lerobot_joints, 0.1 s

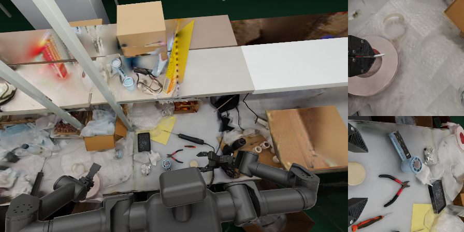R joints 13 -85 33 -131 -37 8 19, 252 -137 104, 16 73 -67, 96 -26 -6, 77. L joints -12 120 -64 -131 75 27 24, 200 564 118, 27 34 -90, -43 -79 -43, 3. Camera 51 12 1289, 42 -2 -91, -9 -100 -2
{"right_j1.pos": 13.4, "right_j2.pos": -84.5, "right_j3.pos": 32.9, "right_j4.pos": -131.1, "right_j5.pos": -37.3, "right_j6.pos": 8.4, "right_j7.pos": 18.9, "right_grip.pos": 71, "left_j1.pos": -11.5, "left_j2.pos": 120.0, "left_j3.pos": -63.6, "left_j4.pos": -131.1, "left_j5.pos": 75.1, "left_j6.pos": 26.9, "left_j7.pos": 24.2, "left_grip.pos": 3}

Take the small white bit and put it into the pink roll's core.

{"right_j1.pos": 14.9, "right_j2.pos": -88.4, "right_j3.pos": 33.9, "right_j4.pos": -130.1, "right_j5.pos": -32.6, "right_j6.pos": 4.5, "right_j7.pos": 19.5, "right_grip.pos": 72, "left_j1.pos": -10.4, "left_j2.pos": 118.5, "left_j3.pos": -68.3, "left_j4.pos": -125.0, "left_j5.pos": 70.7, "left_j6.pos": 22.1, "left_j7.pos": 20.9, "left_grip.pos": 0}
